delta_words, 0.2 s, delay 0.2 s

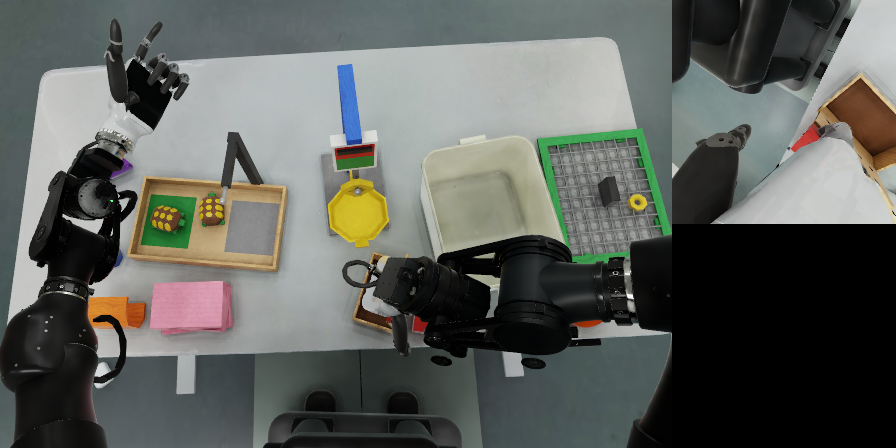R 59 784 78, 22 89 -39, -37 45 81, 60, tips 41 84 228, 50 164 224, 11 109 168, -6 123 161, -22 138 155. L -290 634 482, 52 -60 61, 15 77 63, 94, tips -70 60 227, -75 178 213, -16 105 170, 1 120 164, 17 134 159. Camera 869, -5 96 29, 100 5 0

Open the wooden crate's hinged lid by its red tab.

R right 12 up 2 near 3 tipaway 0 close 1t500500500 Lt500500500m500500500
